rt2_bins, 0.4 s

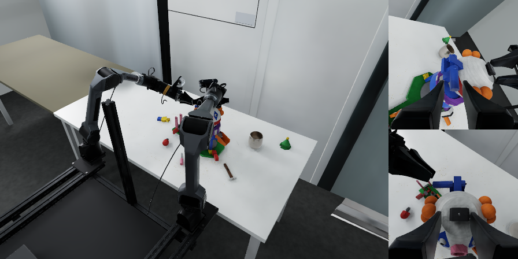R 404 -93 261, 48 44 -75, 67 -75 -1, 41. L 438 28 215, 30 -89 -35, -52 -46 72, 26. Camera -458 -636 948, 63 45 -63, 59 -81 1

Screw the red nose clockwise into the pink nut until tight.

0 127 127 131 128 128 128 151 128 128 128 128 128 128 188
